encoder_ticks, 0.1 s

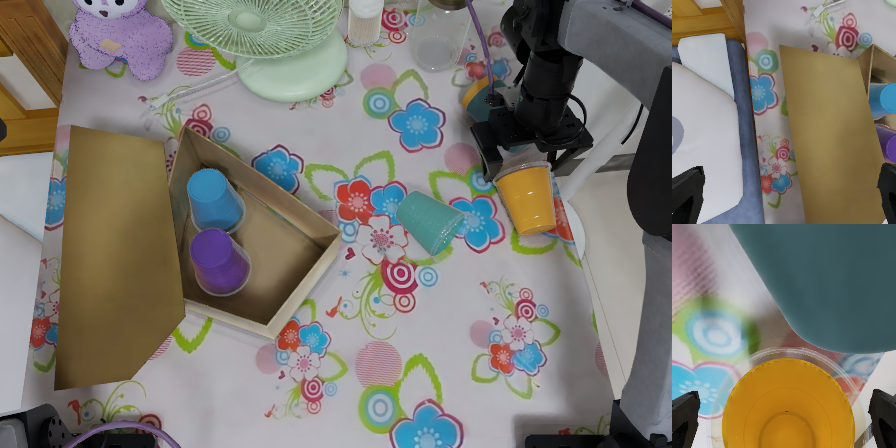R joints 9 133 106 -78 0 -2, 380 -251 48, -25 -5 -97, 19 -98 0, 89. L joints 12 74 90 -80 6 10, 269 352 308, 45 0 -89, 1 -100 1, 90. Camera 2 6 712, 40 0 -92, 0 -100 0
2150,3558,3253,1165,2054,2027,89,2187,2885,3067,1142,2113,2166,90

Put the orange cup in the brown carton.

2150,3558,3253,1165,2054,2027,79,2187,2885,3067,1142,2113,2166,90
